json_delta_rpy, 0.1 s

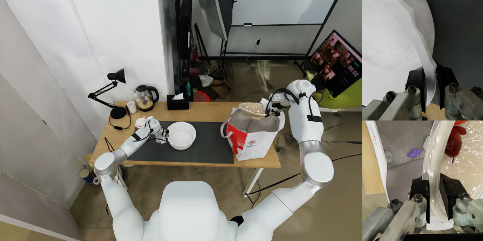R 606 -485 385, 36 7 -93, 93 3 36, 10. L 702 136 66, 39 -22 -89, -15 94 -30, 9. Camera -113 9 1161, 67 1 -75, 0 -100 -2

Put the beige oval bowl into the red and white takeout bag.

{"right": {"position": {"x": 3.5, "y": 2.6, "z": -10.4}, "rotation": {"roll": -1.4, "pitch": 1.6, "yaw": -0.8}, "grip": 0.00}, "left": {"position": {"x": -0.2, "y": 0.6, "z": 0.7}, "grip": 0.34}}
